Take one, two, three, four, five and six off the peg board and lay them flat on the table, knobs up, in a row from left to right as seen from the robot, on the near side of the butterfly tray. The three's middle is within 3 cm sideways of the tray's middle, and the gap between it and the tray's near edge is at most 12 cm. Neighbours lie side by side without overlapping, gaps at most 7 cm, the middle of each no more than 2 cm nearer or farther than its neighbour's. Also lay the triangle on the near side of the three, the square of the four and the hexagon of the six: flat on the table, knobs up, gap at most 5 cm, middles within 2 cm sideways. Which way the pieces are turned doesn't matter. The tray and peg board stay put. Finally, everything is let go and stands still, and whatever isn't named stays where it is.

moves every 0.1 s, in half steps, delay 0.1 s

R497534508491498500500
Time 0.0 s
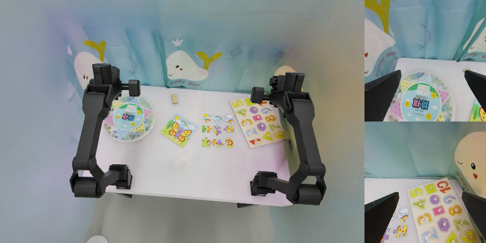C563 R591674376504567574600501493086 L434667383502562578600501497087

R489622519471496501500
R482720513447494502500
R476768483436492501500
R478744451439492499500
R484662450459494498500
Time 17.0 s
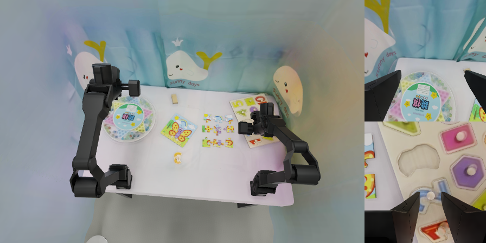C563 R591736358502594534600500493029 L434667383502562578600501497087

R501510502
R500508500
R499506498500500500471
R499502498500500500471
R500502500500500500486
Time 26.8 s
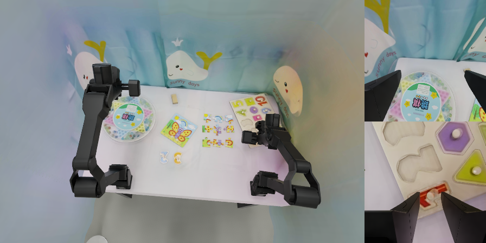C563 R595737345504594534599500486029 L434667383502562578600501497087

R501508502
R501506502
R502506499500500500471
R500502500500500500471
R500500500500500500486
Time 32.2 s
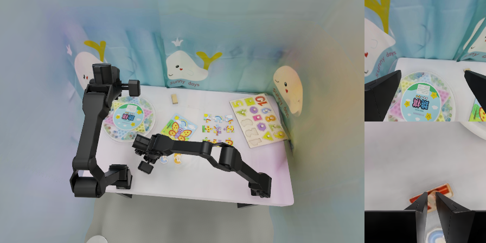C563 R459738324469594514541500591010 L434667383502562578600501497087

R500502500500500500518
hold
R500490500
R500484500
R502474499
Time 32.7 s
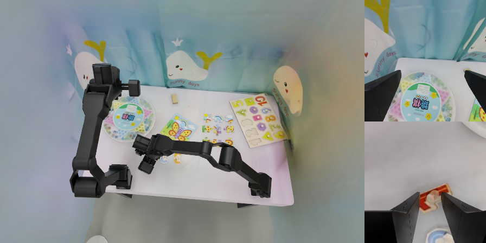C563 R460738324469594514541500591029 L434667383502562578600501497087

R502470499
R502470499
R500482500
R500494500
hold
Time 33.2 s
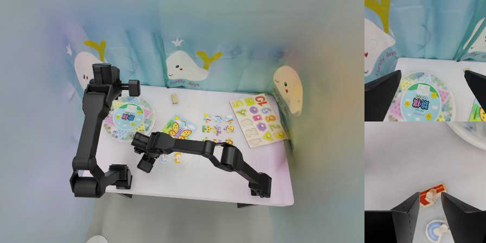C563 R460732324469594514541500591029 L434667383502562578600501497087

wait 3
R504500509500502500500
R519500538500508500500
R540496576500518500500
R566496610500526500500
R591496633500532500500
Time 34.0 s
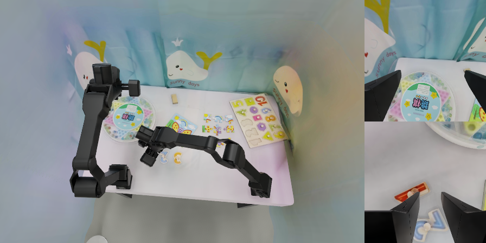C563 R467732337471594517551500586029 L434667383502562578600501497087

R617496649500536500500
R644496654500540500500
R670498648500544500500
R691498637500548500500
R708500617500550500500
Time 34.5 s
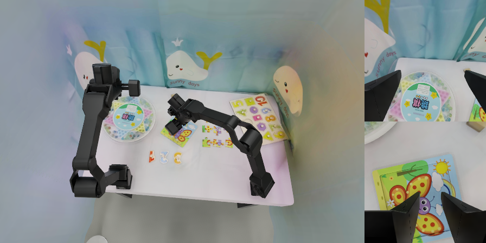C563 R505731374479594527579500562029 L434667383502562578600501497087

R715500594500550500500
R713504568500548500500
R707506542500546500500
R693506520500544500500
R671506502500540500500
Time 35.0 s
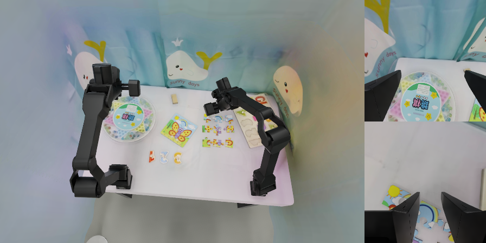C563 R558731389492594533597500524029 L434667383502562578600501497087

R645506490500534500500
R616504482500526500500
R584502485502520499500
R548502489502512499500
R518500496
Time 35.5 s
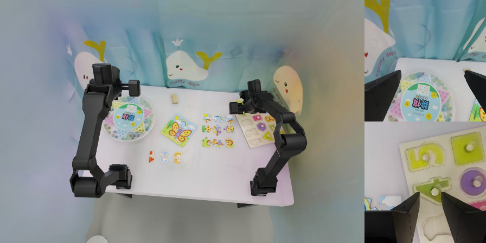C563 R583732386499594534600500503029 L434667383502562578600501497087

hold
hold
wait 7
R500510504
R498518510
R500518509
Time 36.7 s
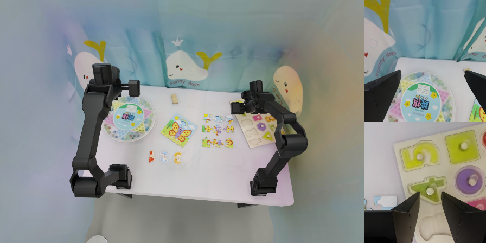C563 R584733386499594535600500502029 L434667383502562578600501497087

R499516507
R500518504
R500514504
R501512502
R500510500
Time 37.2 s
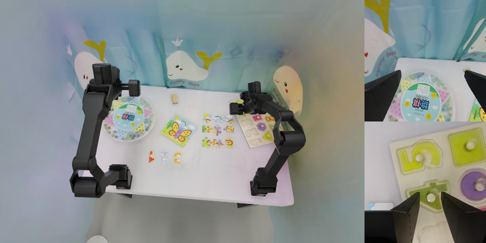C563 R584737388499594535600500502029 L434667383502562578600501497087

R500506500500500500471
R499504498498500501471
R501502497498500501486
R502502499500500500492
R500504500500500500492
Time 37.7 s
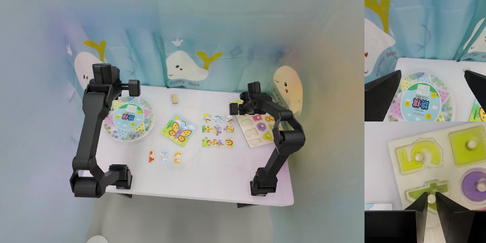C563 R584738388499594534600500502008 L434667383502562578600501497087

R500500500500500500492
R499490498
R501480497
R502472499
R501468502
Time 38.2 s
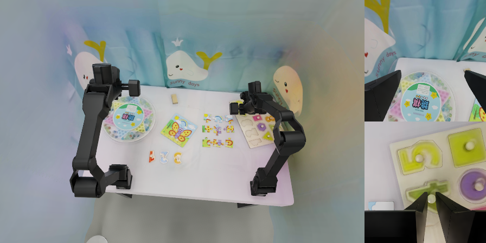C563 R584735387499594534600500502008 L434667383502562578600501497087

R500470500
R500482500
R500492500
hold
hold
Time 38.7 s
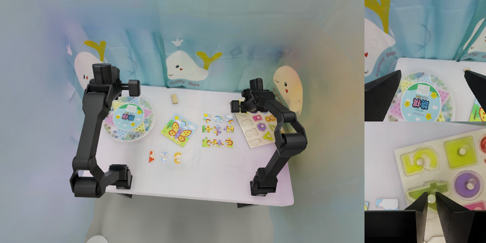C563 R584731387499594534600500502008 L434667383502562578600501497087

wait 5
R490500498500496500492
R462502492500488500492
R422502483500474500492
R387502467499462498492
R362502448499452498492
R346502429500444500492
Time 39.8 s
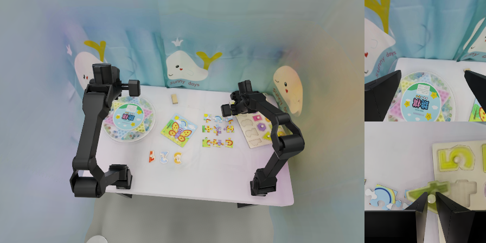C563 R563731381491594533596500526008 L434667383502562578600501497087

R340504408500438500492
R343506388500434500492
R355506371499432498492
R374506360499434498492
R393506357500436500492
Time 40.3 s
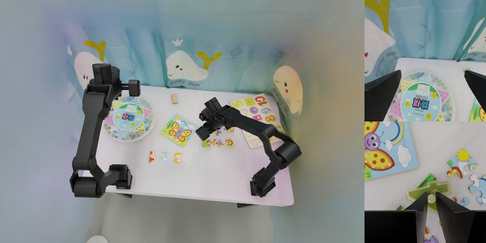C563 R526731353475594523567500575008 L434667383502562578600501497087

R416508359500440500492
R436508371500448500492
R456506390500456500492
R473504420500468500492
R487504451500480500492
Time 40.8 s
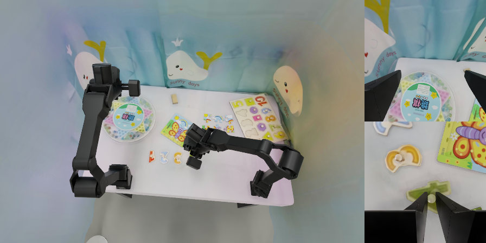C563 R511733324467594510529500596008 L434667383502562578600501497087

R495502480500494500492
R500500496
hold
hold
hold
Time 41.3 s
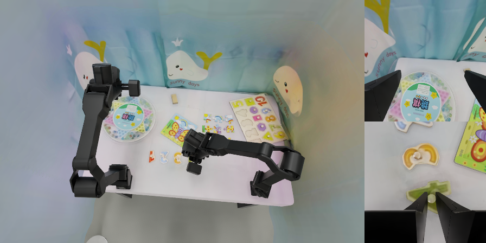C563 R510733321467594509527500596008 L434667383502562578600501497087

hold
R500512500
R500520500
R500516500
R500514500
R500516500
R500516500
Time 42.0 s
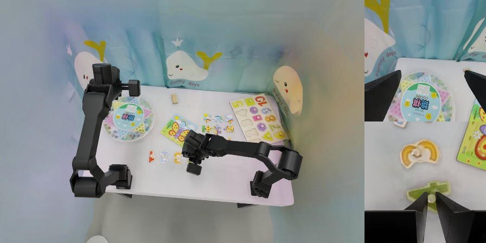C563 R510736322467594509527500596008 L434667383502562578600501497087

R500512500
R500510500
R500506500500500500520
R502504499500500500520
R502504499499500498518
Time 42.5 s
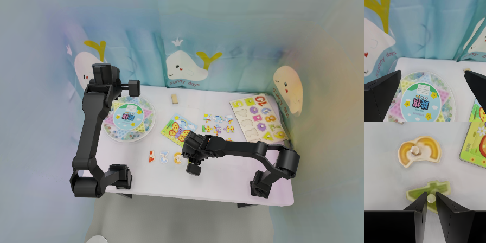C563 R510738322467594509527500596030 L434667383502562578600501497087

hold
R500492500
R500482500
R500474500
R500472500
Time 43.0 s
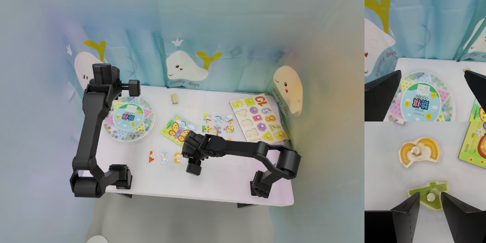C563 R510736322467594509527500596029 L434667383502562578600501497087

R500472500
R500482500
R500494500
hold
hold
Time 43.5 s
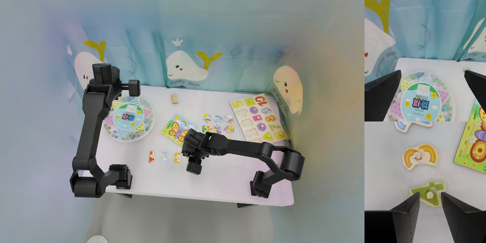C563 R510732322467594509527500596029 L434667383502562578600501497087

R502500508500502500500
R505498533500512500500
R513496570500524500500
R522494603500536500500
R539494628500548500500
R557494646500556500500
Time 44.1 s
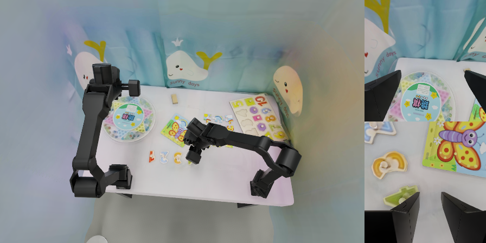C563 R514731340470594517549500587029 L434667383502562578600501497087

R581494658498560501500
R607494664500564500500
R628496657500566500500
R646500644500564500500
R657502627500562500500
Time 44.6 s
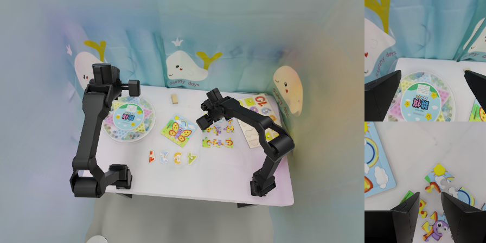C563 R542731379484594530587500548029 L434667383502562578600501497087

R658502606500558500500
R649504584501552502500
R631504560501542502500
R600502539500532500500
R560502521498518501500
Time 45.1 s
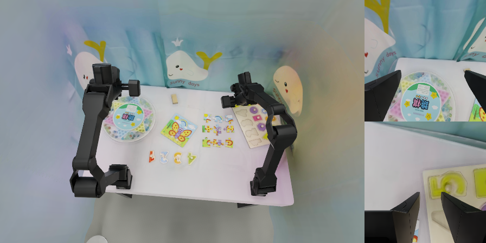C563 R574732398496594534599500511029 L434667383502562578600501497087

R524502508500506500500
R503502501
hold
hold
hold
